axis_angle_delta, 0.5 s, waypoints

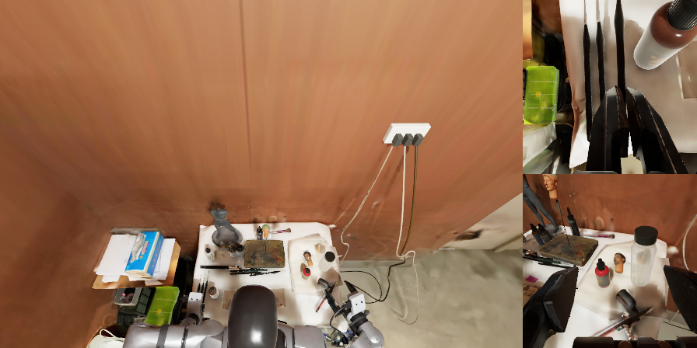R 171 -281 184, 90 37 -25, 37 -93 -6, 80. L 140 235 40, 63 -6 -78, -7 -100 2, 5. Camera -54 -10 1087, 65 1 -76, 1 -100 0

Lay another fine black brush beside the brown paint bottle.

right position: 0.0 0.0 0.0; rotation: -0.05 -0.70 0.72 0.1
left position: -1.6 0.0 -1.8; rotation: 0.22 0.71 0.67 2.3; gripper: 0.0
